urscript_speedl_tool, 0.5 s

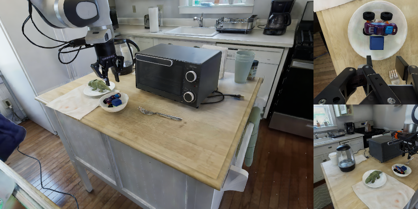R -205 298 672, 1 100 0, 70 0 71, 43. Camera 442, -3 53 85, 100 6 0

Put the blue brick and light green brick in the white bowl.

halt
